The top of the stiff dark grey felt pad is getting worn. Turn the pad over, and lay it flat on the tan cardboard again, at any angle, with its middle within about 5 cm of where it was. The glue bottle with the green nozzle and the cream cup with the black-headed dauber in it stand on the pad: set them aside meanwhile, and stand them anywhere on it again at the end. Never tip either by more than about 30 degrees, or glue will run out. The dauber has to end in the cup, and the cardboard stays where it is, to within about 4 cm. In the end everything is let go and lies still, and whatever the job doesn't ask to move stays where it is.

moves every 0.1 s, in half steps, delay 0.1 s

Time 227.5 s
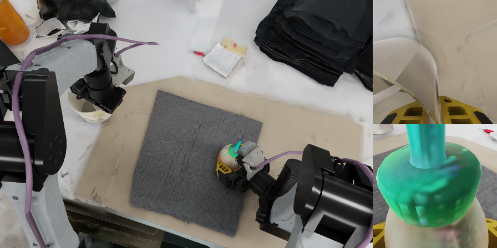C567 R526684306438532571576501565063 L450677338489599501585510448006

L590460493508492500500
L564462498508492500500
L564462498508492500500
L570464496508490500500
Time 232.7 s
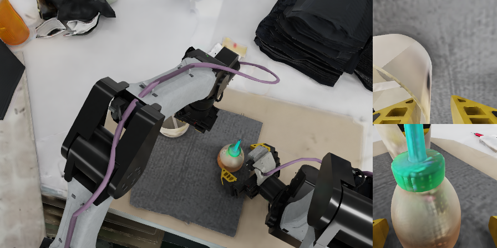C567 R532680302440531574577499564094 L504677327488599503586512450027

R548442415495494504500 L478356504
R539440418492492507500 L454368505
R501470439488488510500 L451414496
R478496454486488515500 L459452495495500504500
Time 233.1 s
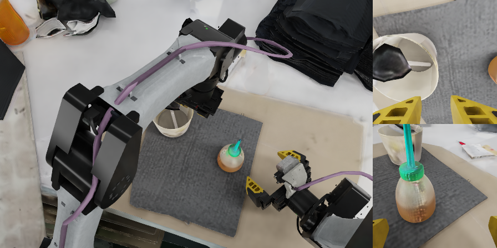C567 R545669294443532576578492562094 L504658329490599506586511451027

R467512466486490515500 L480474495
R474512476489494514500 L491480498
R483506484493496510500 L496480501
R486504489494498508500 L499480504
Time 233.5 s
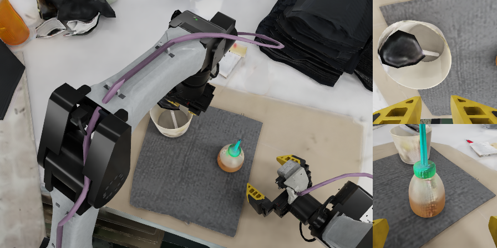C567 R543668290439533573576497565094 L500656328488599503587512452027

R491504492496498507500 L501482504
R494504495 L501484504
R497504497 L500490500
R498504499 L500492500
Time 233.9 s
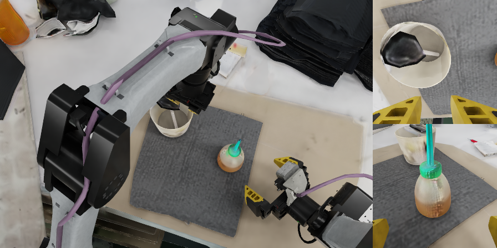C567 R542668289438532571575500566094 L500654328488599503586512450027

R500504500 L500494500
hold
hold
hold
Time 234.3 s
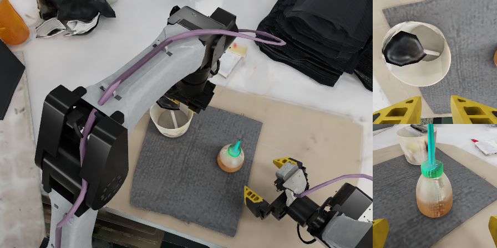C567 R542669289437532571575501566094 L500653328489599504586512450027

hold
hold
hold
hold
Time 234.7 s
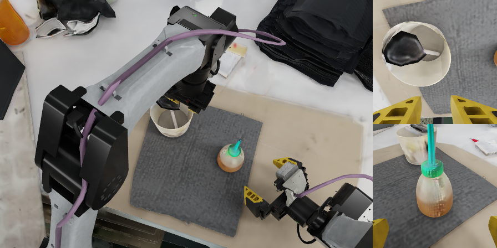C567 R542669289437532571575501566094 L500653328489599504586512450027

hold
hold
hold
hold
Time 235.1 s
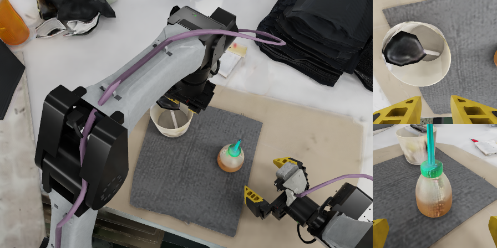C567 R542669289437532571575500566094 L500653328489599504586512450027

hold
hold
hold
hold
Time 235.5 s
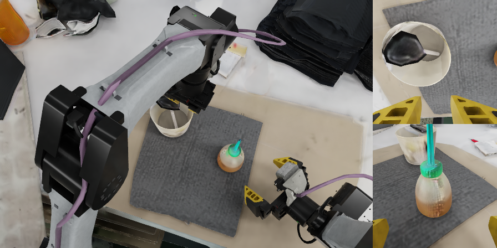C567 R542669289437532571575500566094 L500653328489599504586512450027

done
